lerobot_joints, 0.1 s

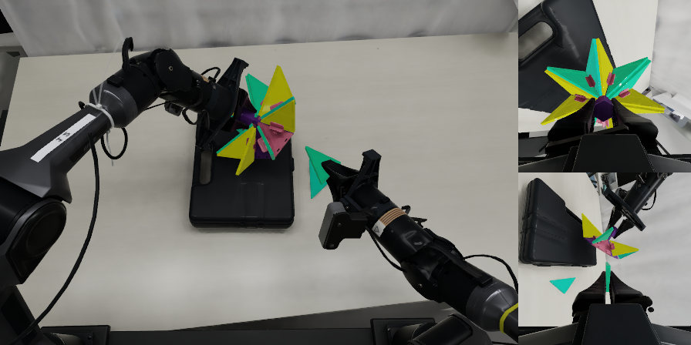R joints 27 64 -15 -7 -26 -69, 276 -149 204, 83 46 -32, 40 -7 91, 4. L joints -27 113 -92 -34 48 -63, 399 -7 184, 22 -58 -78, 74 -43 52, 26. Camera -4 2 762, 44 -5 -90, -3 -100 4
{"right_j1.pos": 26.5, "right_j2.pos": 64.5, "right_j3.pos": -14.7, "right_j4.pos": -7.3, "right_j5.pos": -25.6, "right_j6.pos": -69.3, "right_grip.pos": 4, "left_j1.pos": -27.0, "left_j2.pos": 113.4, "left_j3.pos": -91.5, "left_j4.pos": -34.5, "left_j5.pos": 48.0, "left_j6.pos": -62.9, "left_grip.pos": 26}

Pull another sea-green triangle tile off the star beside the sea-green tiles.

{"right_j1.pos": 14.3, "right_j2.pos": 80.4, "right_j3.pos": -18.4, "right_j4.pos": -16.8, "right_j5.pos": -30.4, "right_j6.pos": -69.6, "right_grip.pos": 0, "left_j1.pos": -26.0, "left_j2.pos": 113.3, "left_j3.pos": -90.4, "left_j4.pos": -38.0, "left_j5.pos": 48.4, "left_j6.pos": -65.7, "left_grip.pos": 0}
